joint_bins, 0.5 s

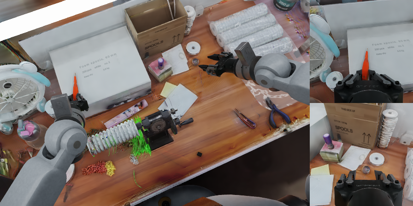R joints -43 19 -25 102 68 -21 6, 513 -314 71, 65 26 -71, 38 -92 1, 49. L joints 41 -42 19 -111 -85 35 -52, 553 159 124, 70 -12 -71, -18 -98 -1, 17. Camera 118 60 1018, 32 -14 -94, -40 -92 0

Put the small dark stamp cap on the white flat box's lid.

128 133 126 120 124 130 125 124 112 151 137 106 102 122 119 91
